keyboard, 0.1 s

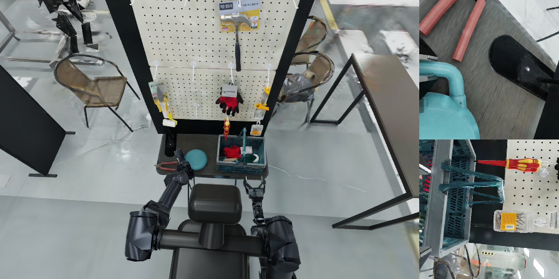R 252 1212 502, 0 0 100, 100 -9 1, 82. L -189 1347 638, -28 80 53, 88 0 47, 18. Camera 1374, 0 85 53, 100 0 0

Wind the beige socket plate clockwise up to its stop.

R> a14 r4 s9 i3 q1 l9 x8 L> r2 x18
